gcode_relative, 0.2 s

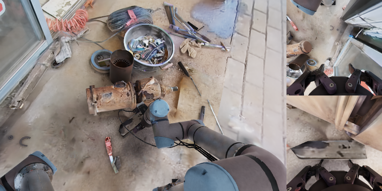R 342 -178 5, 8 7 -99, 60 -80 -1, 87. L 371 436 414, 47 0 -88, 3 100 1, 88. Camera 3 4 999, 46 -17 -87, -4 -98 17

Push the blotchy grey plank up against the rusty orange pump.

T1 G91 G1 X0.7 Y1.3 Z-0.1 A0.0 B0.0 C-0.9 S87.5
